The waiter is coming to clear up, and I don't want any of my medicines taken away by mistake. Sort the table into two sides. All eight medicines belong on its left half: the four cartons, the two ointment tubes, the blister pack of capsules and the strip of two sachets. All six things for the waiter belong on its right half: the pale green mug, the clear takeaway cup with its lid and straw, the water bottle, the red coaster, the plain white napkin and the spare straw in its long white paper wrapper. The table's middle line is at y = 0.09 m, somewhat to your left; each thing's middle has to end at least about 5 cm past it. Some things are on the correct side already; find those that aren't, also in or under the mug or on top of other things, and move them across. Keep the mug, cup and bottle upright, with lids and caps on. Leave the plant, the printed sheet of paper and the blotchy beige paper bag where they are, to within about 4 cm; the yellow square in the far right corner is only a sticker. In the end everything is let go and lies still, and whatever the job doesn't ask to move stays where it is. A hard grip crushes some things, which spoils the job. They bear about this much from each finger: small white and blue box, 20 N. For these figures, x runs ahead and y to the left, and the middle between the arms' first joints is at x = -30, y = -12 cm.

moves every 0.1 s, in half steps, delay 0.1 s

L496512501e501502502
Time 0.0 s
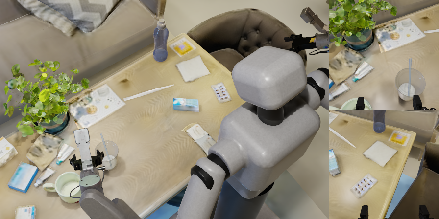C556 R617799532428557538546499589070e682793436 L437804415476559577596503527070e508807328

L488546505498504500500e504510507
L481592510497508497500e509518513
L485634517495512495500e514526520
L500666525492516492500e516530525
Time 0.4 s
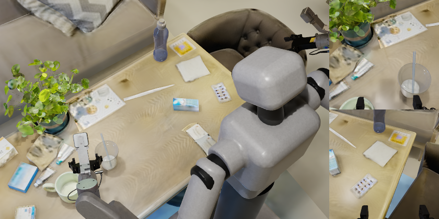C556 R617799532428557538546499589070e682793436 L434816416479560577597505523070e509809329

L523684533492522492500e517532529
L544682538493524494500e519530530
L559664538494524492500e518528527
L560628532496522493500e513520524
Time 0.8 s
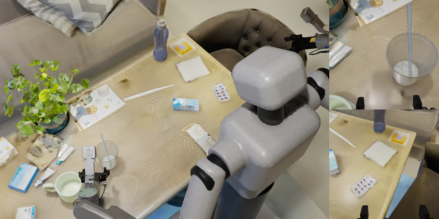C556 R617799532428557538546499589070e682793436 L439851422493565575600503508070e513815334

L542576521497514495500e507512514
L518532509e505506505
L503506503
hold
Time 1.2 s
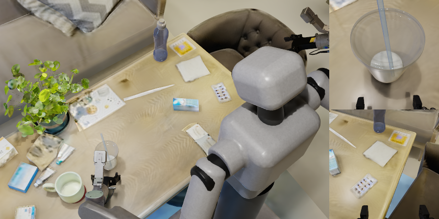C556 R617799532428557538546499589070e682793436 L447865425501567574600500499070e514817337

hold
hold
L499502504502500500474
L499504506502500500474
L498506508500500500482e486486488
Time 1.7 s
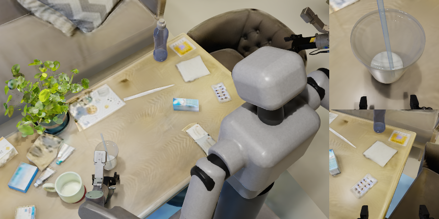C556 R617799532428557538546499589070e682793436 L446865426501567575600500499055e514817337

L500506508e484482483
L503510503
L505510503
L503508505
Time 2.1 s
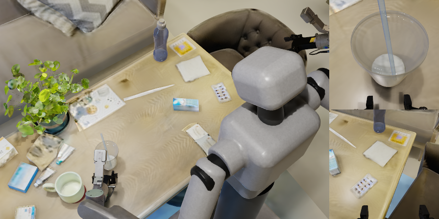C556 R617799532428557538546499589070e682793436 L446866427501567575600500499044e512816336

L500506508e490490491
L500506508e488488491
L501508504
L503510503
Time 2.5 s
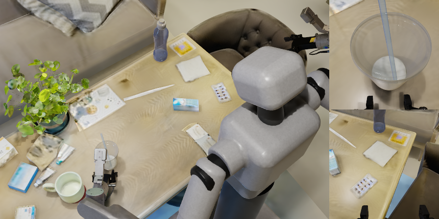C556 R617799532428557538546499589070e682793436 L446867429500566575600500499044e510815335

L500508506
L500506508
L500504508
L500504506e493494496
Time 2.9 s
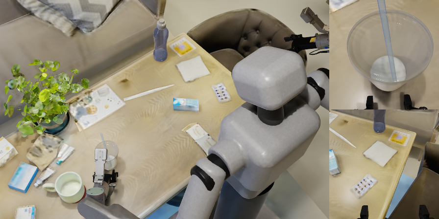C556 R617799532428557538546499589070e682793436 L446869430501567575600500499044e510815336

L500506506e493494496
L500508506
L502508507
L500504508
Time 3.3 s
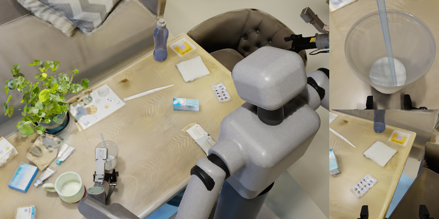C556 R617799532428557538546499589070e682793436 L446870431501567574600500499044e509814336

L500506508
L500506508
L500506508
L500506508
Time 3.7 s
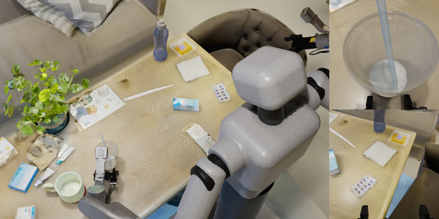C556 R617799532428557538546499589070e682793436 L446871433501567574600500499044e508815337

L500506508
L500506508
L500506506
L501502504
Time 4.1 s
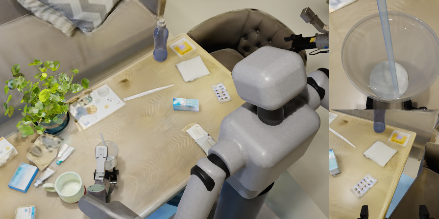C556 R617799532428557538546499589070e682793436 L446872434501567575600500499044e508816338

hold
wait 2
L503500513501502502500
L504500524501504502500
L507500531500506500500
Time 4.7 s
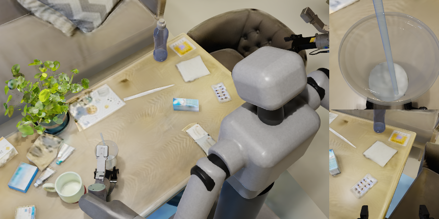C556 R617799532428557538546499589070e682793436 L447872436501566575600501498044e507816339

L507500531500506500500
L506500526500506500500
L504500524500506500500
L506500526500506500500
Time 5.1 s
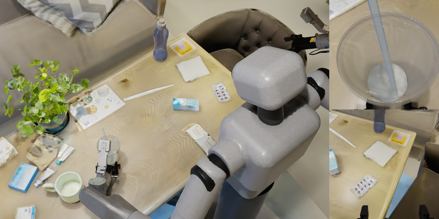C556 R617799532428557538546499589070e682793436 L448872441504566575600501494044e505817342

L507498529500506500500
L507498529500506500500
L507500531500506500500
L506500524
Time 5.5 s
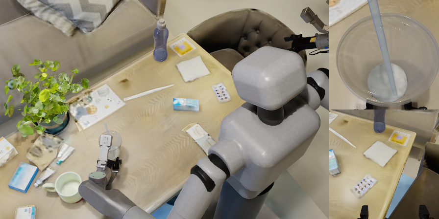C556 R617799532428557538546499589070e682793436 L449872447506566574599501490044e503817345

L507500522500504498500
L508500525
L509500529500504500500
L511500530500506500500
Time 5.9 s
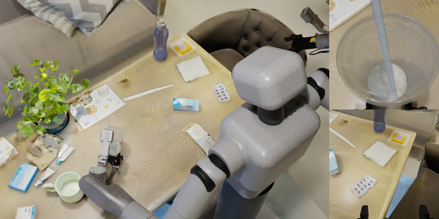C556 R617799532428557538546499589070e682793436 L450872452509566574599501488044e501818349

L509500529
L507498522
L509498523500504500500
L508500525
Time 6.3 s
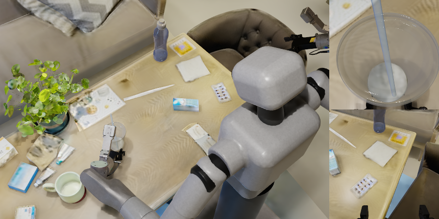C556 R617799532428557538546499589070e682793436 L452872457511567574599501485044e500819352

L511500530
L511500530500502500500
L511500530
L509500523500502500500
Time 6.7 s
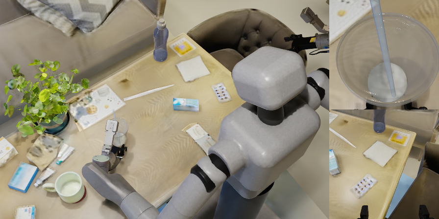C556 R617799532428557538546499589070e682793436 L454872462512567574599501483044e499820356

L509500523
L510500525
L512500528500502498500
L512500528
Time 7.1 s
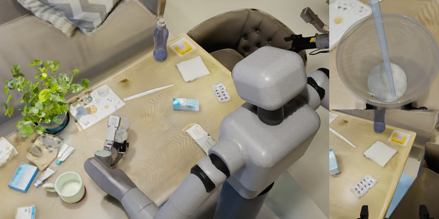C556 R617799532428557538546499589070e682793436 L456872467512567573598501482044e499821359

L512500528
L511498523
L509500521
L510500525
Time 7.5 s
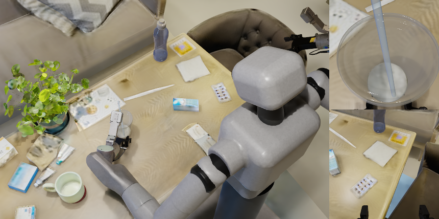C556 R617799532428557538546499589070e682793436 L458872472513567573598501482044e499821363

L513500528
L513500528
L512500528
L509500523
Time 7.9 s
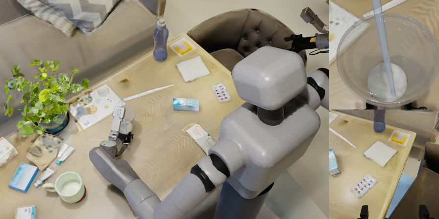C556 R617799532428557538546499589070e682793436 L460872477513567573598501482044e499822366

L509500523
L511500523500498500500
L513500528
L513498528
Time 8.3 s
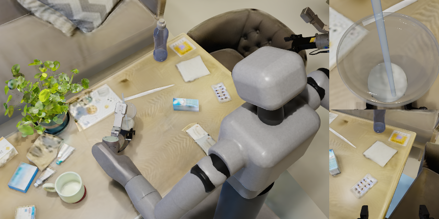C556 R617799532428557538546499589070e682793436 L462873482513567573598501482044e499823369

L513498530500498500500
L509500521
L511500521500498500500
L508500525
